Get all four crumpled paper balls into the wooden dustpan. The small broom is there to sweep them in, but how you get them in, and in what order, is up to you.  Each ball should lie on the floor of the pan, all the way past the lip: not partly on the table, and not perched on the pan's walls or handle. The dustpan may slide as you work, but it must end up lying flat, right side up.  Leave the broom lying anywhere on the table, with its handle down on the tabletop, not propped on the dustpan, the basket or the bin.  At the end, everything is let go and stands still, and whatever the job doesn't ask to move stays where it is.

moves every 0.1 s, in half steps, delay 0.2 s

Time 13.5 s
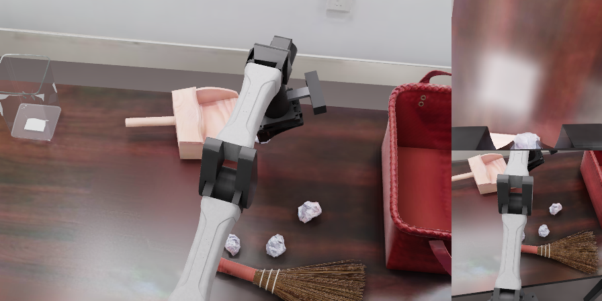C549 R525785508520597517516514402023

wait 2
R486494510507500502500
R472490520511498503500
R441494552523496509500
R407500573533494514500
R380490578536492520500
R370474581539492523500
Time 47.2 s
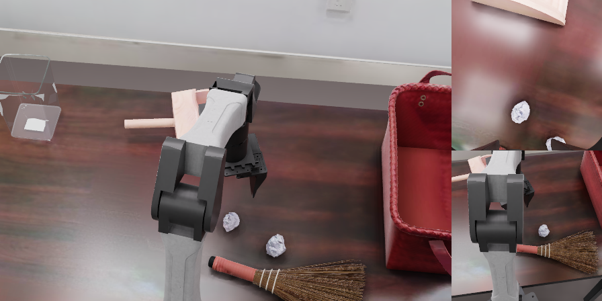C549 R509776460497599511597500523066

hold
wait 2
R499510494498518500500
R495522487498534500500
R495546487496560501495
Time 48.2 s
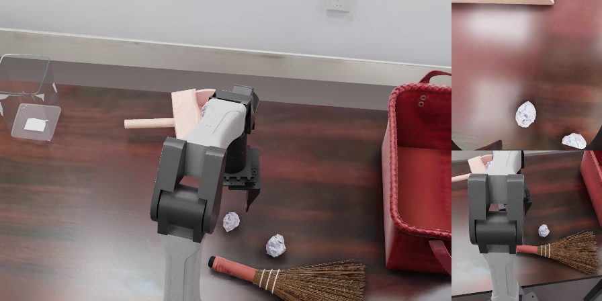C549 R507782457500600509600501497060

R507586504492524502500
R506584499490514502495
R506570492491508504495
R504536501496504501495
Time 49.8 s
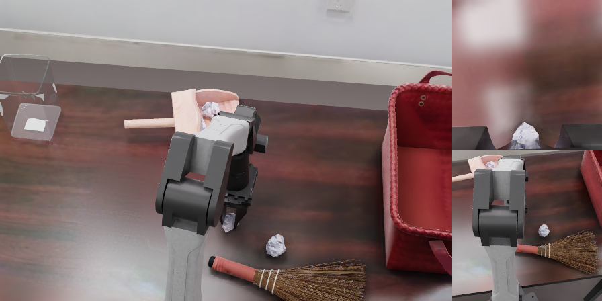C549 R507795458501600508597501477023

R503500505502500500495
R503500505502500500495
R501500506502500500495
R503500505502500500508
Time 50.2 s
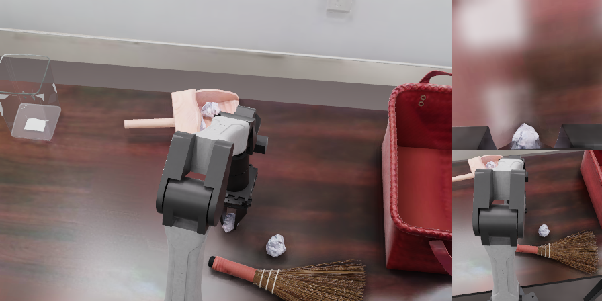C549 R507796458501600508597501477022

R503500505
R501500504
hold
hold
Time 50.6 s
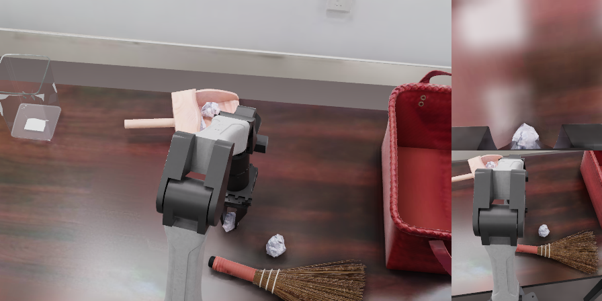C549 R507796458501600508597500477022

hold
R502464510506500499500
R507428519512500497500
R504400524515494500500
R502386524519488501500
R493398560530470505500
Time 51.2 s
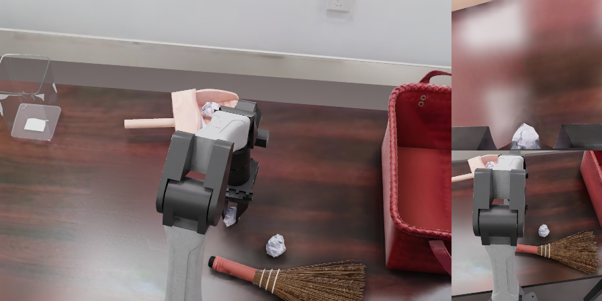C549 R507792460502600509597500477022

R483414595538456511500
R475440622541446514500
R472470631539440517500
R465496631535436518500
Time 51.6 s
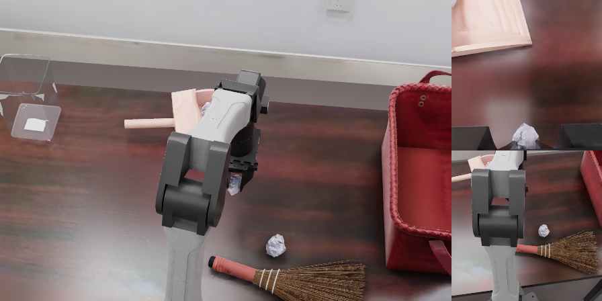C549 R509778473500597525599503488022

R463498629535436518500
R463490629537436517500
R463484629539438517500
R458496610530450513500
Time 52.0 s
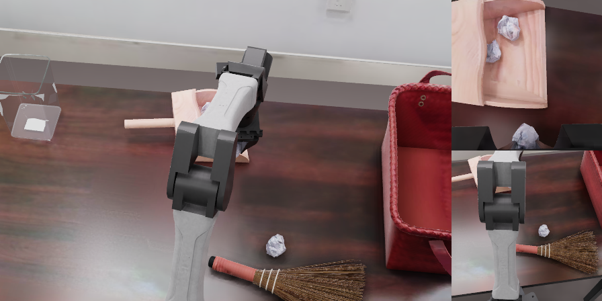C549 R509778496485590542598509516022

R452508589521462511500
R446534570508476508500
R443552560502484508500
R447558542498490507500
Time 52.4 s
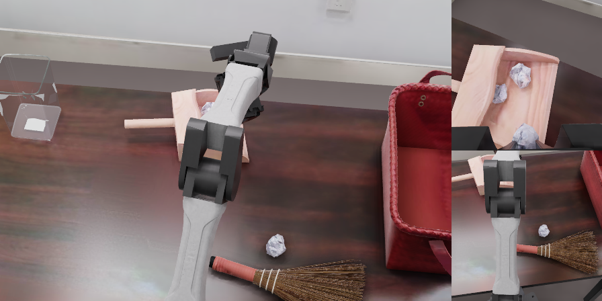C549 R508779515472581551592509537022

R454558530496494507500
R467538517497498505500
R474522511497500505500
R478504503
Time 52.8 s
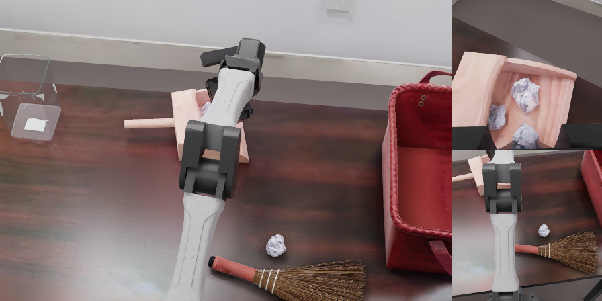C549 R502791523468581549590511541022

R479500499
R479498497
R479496497
R479496497
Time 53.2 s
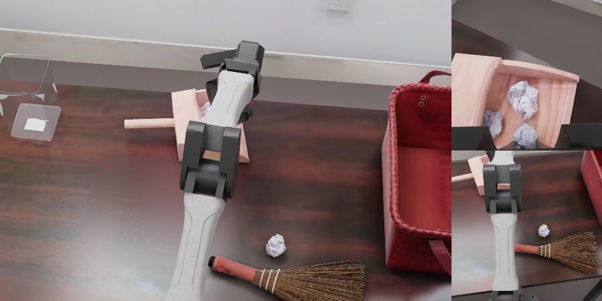C549 R502793524468581549591511541022

R478496495
R480498495
R486498495
R493498496
hold
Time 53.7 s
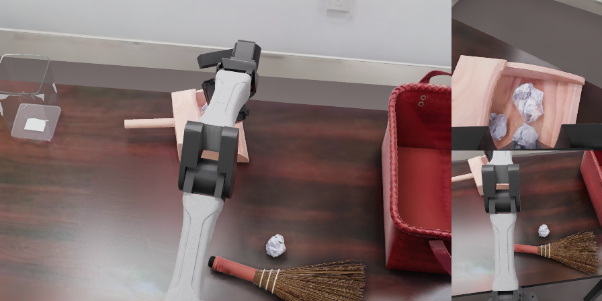C549 R500793524467581549590512541022

hold
hold
hold
R501498498500500500522
R501498498500500500522
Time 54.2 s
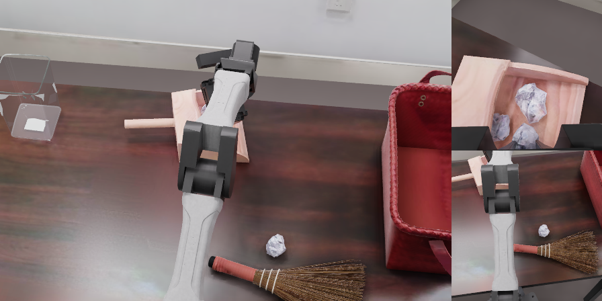C549 R499793524467581548590513541022

R501498498500500500511
hold
hold
hold
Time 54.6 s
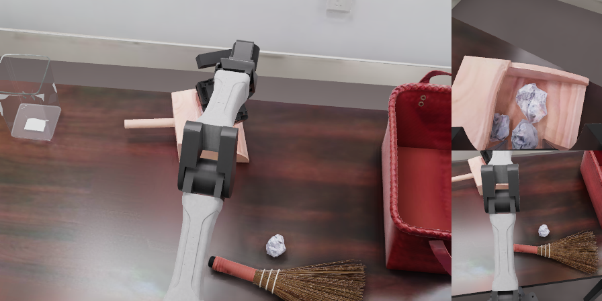C549 R499793524466581548590513541044

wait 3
R514476484502502500500
R531454467
R540426445500504500500
R552400437503504497500
R560402412498510492500
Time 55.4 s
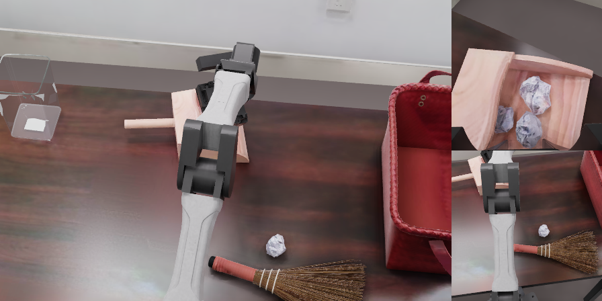C549 R499792519466582546590515540044

R560416394493514487500
R556450370483518484500
R560478363477520481500
R564492356474522480511
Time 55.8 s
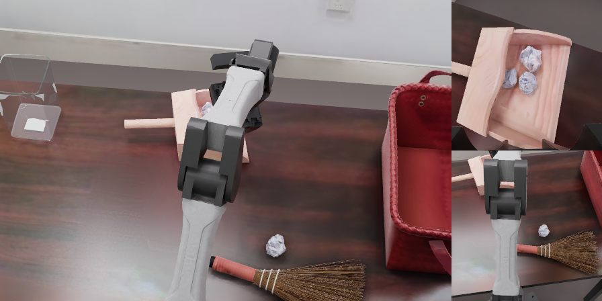C549 R507779503469585543593517534044

R568494355474522478511
R570490354473522476512
R569486357473522476505
R567486359473520476508
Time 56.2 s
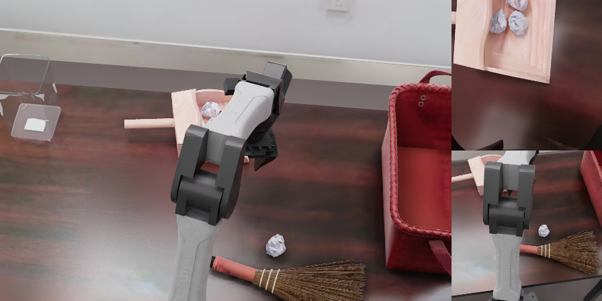C549 R513779478478592532597516520057

R565490360473520476500
R562492373476516477500
R559492384476514479500
R549492415481508482500
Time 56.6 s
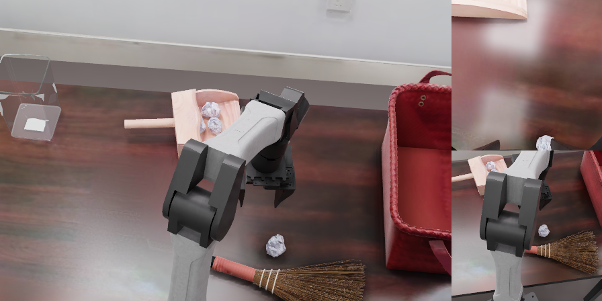C549 R521777455488597520599511506065

R539492441485504483500
R527492468491500488500
R520492481494500491500
R518492489496500493500
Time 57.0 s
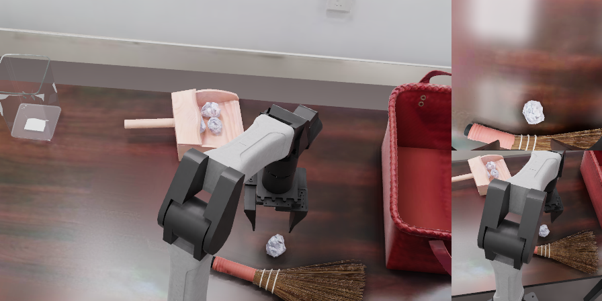C549 R526777442494599511600506499065

R515492492498500492500
R515494492499498494500
R515492492499500494500
R511494495
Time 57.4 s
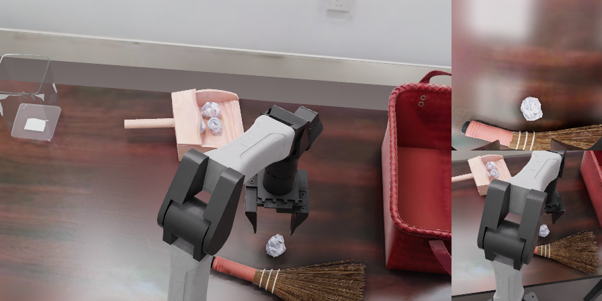C549 R527777441496599510600505499065

R508494498
R504494501
R502496501
R502496501
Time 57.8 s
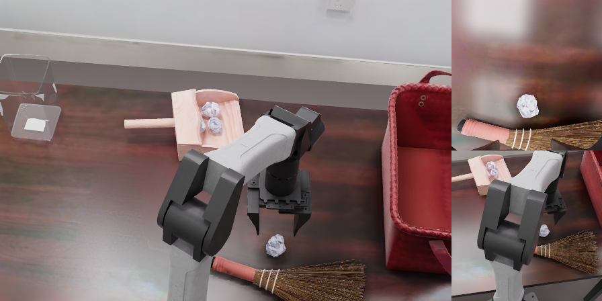C549 R528777440497600509600503499065

R501498504
hold
hold
R501498504
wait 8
R497518505499484502500
R494538508497468503500
R494558510497448503495
R488578501491434506495
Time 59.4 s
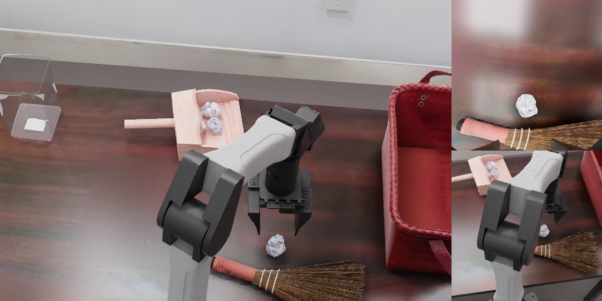C549 R529776440498600510600501501065

R479584491486440510495
R479582491486452512500
R480586493488470511500
R478594493490482511500
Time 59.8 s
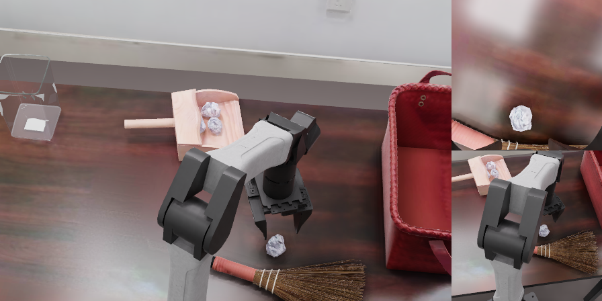C549 R531783443498599511597499526059

R472588487488488511495
R468574481486492512495
R475546484490494511495
R484528486496496507495
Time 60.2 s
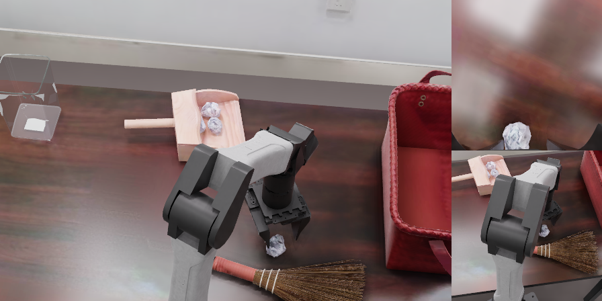C549 R532791444498599511594498533053

R484526486496496507495
R482526486494496508495
R480526485494496508495
R480526485494498508495
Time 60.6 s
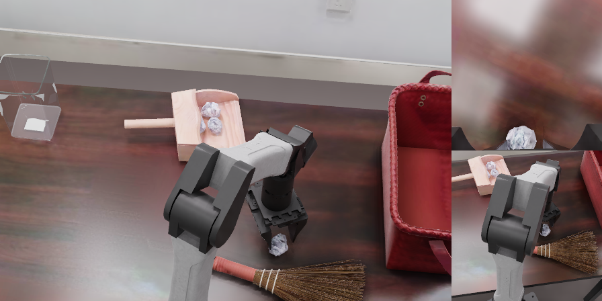C549 R532792444498599511594498534044

R480526485494498508495
R480526485494498508495
R482522486494498508495
R487516491495498505495
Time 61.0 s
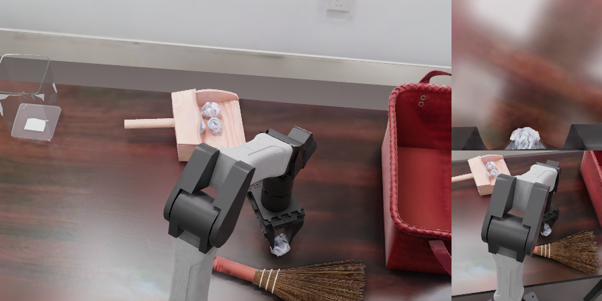C549 R531793444497599510594499534033

R493512496497498503495
R495510497497498503495
R498508499499500502495
R498506499498500500495
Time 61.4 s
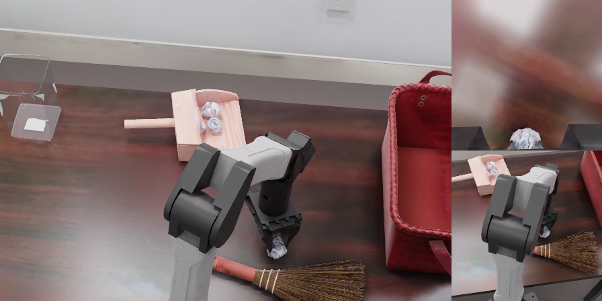C549 R530795442495599509594501535028

R498506499498500500495
R498506499498500500495
R498506499498500500508
R498504499
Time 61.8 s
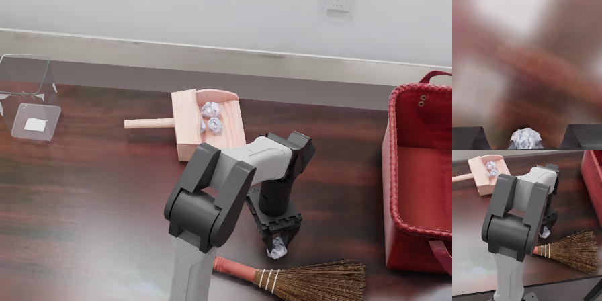C549 R530795442495599509594502535027

R498504499
R498504499
R498504499
R498504499
R498506499
R498504499
R498498499
R498490499
R498486500
R500480500
R501480504
R504480507
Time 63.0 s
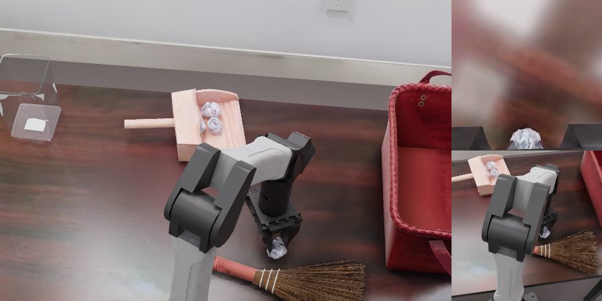C549 R529795442495599509594502535027

R507480511
R508480515
R508480515505500497500
R509480512505500497500
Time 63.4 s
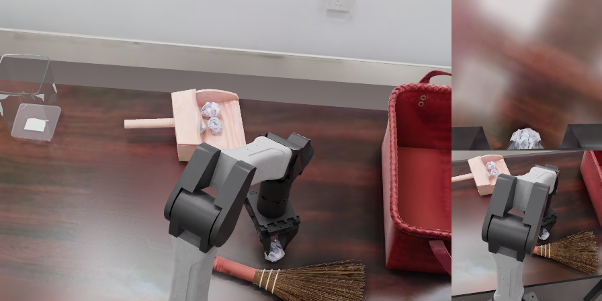C549 R528795441493600506594504535027

R510480514505500497500
R510484514505500497500
R507488511
R503492503
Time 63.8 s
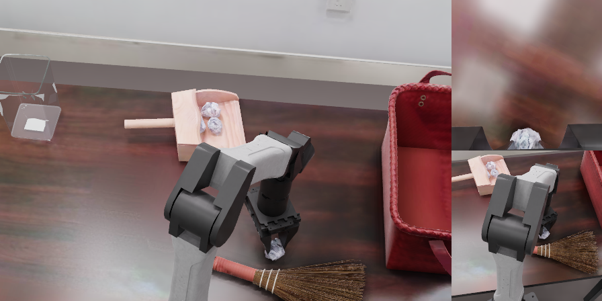C549 R529793441493600506594504535027

R502494501
R502496501
R502496501
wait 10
R500472500
R500448500504500499500
R504412507510504499500
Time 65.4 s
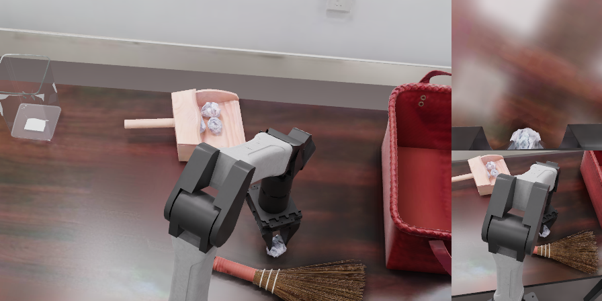C549 R529792442494600507594503535027

R505388513515506502500
R487408553519506510500
R467436591520508513500
R450478618519508520500
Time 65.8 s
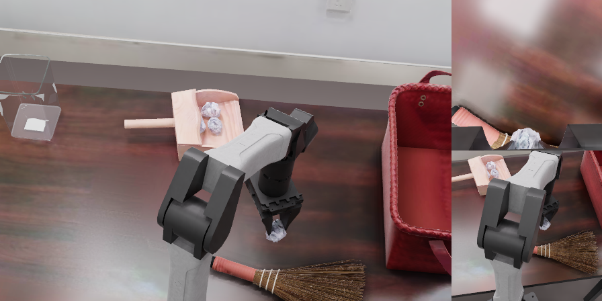C549 R529777443493599511594503535027

R432512631517510525500
R430534629513514528500
R432534631513516528500
R437528625510514524500
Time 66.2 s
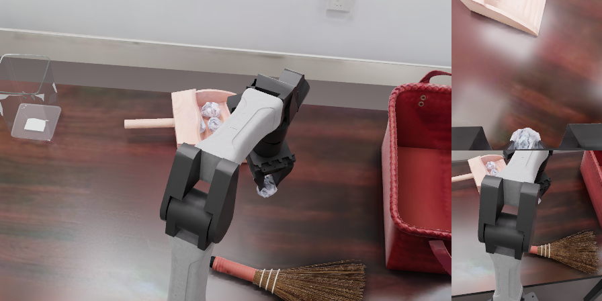C549 R523768463488596527594501535027

R439526619505512519500
R440532621498512515500
R439538625494510510500
R443570616490510509500
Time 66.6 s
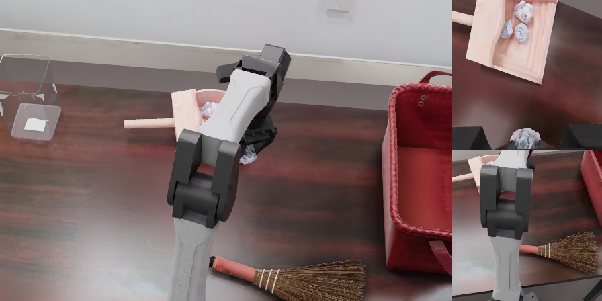C549 R514768484482591537594505533027

R448598604489510505500
R462624570484510504500
R474638542482510503500
R486622526485510500500
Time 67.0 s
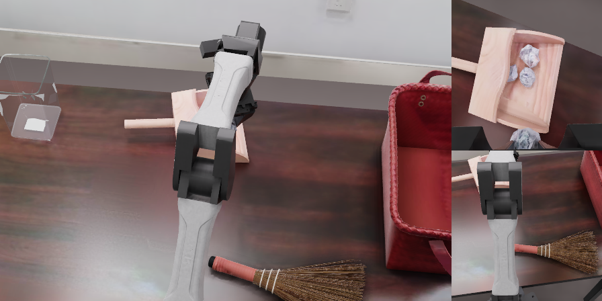C549 R505773505479590539594508533027

R491604521489508499500
R492586508487506499500
R491584498485506500500
R492580492484506500500
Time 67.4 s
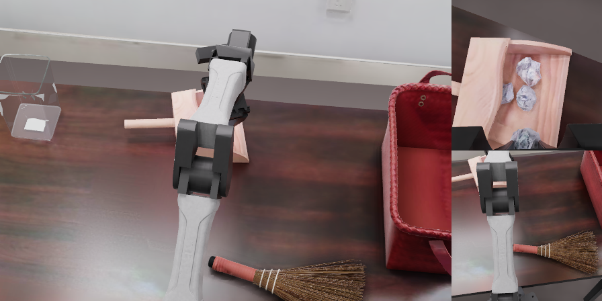C549 R502783513479589542595507532027

R495572487484506500500
R495572481480504501500
R495572481480504501500
R496572483482504501500
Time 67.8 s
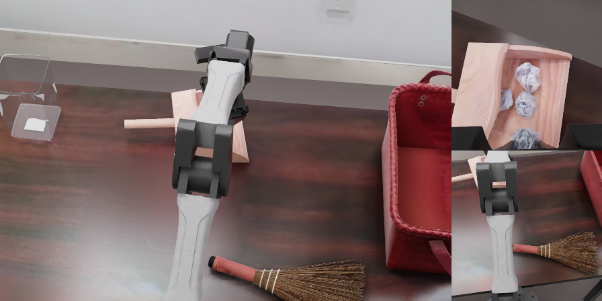C549 R502784515480588543595507531027

R496566484484504500500
R496554484485504500500
R497538486490502501500
R499520494494502500500
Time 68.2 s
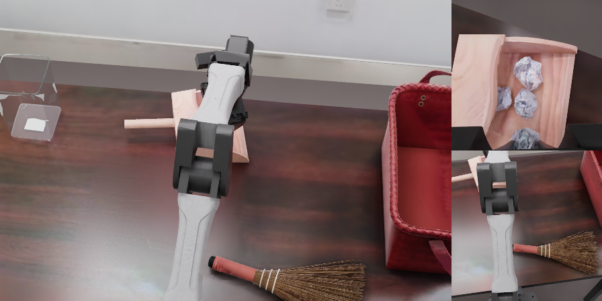C549 R502789514480590539595508530027

R500506498
hold
hold
R500498502502500500522
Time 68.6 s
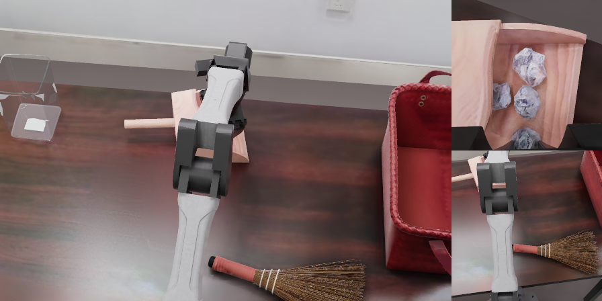C549 R501793512480591536595509529027

R501494504502500500522
R501490506502500500511
R502484508504500499500
R513454503508502500500
